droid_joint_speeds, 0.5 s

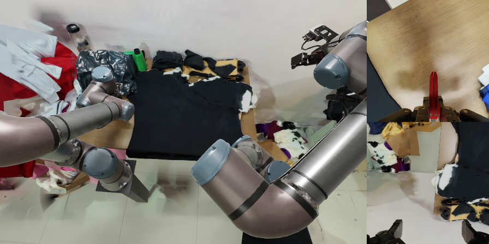R joints 45 -127 110 -94 -70 -42, 371 -405 428, 48 0 -88, -1 100 -1, 87. L joints 72 -102 145 -133 -89 13, 328 389 54, 1 1 -100, 50 86 1, 14. Camera -197 22 961, 48 2 -88, 7 -100 2

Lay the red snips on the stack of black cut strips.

[0.00, 0.00, 0.00, 0.00, 0.00, 0.00, 0.00, -0.14, -0.11, -0.25, 0.22, 0.11, 0.53, 1.00]
